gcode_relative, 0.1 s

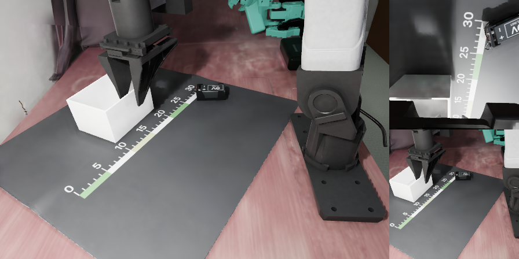R 293 -84 61, -1 1 -100, -90 43 1, 33. Camera 146 292 294, 10 -77 -62, -99 -7 -7

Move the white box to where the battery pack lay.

G91 G1 X0.1 Y0.1 Z0.3 A0.0 B0.0 C0.0 S34.8
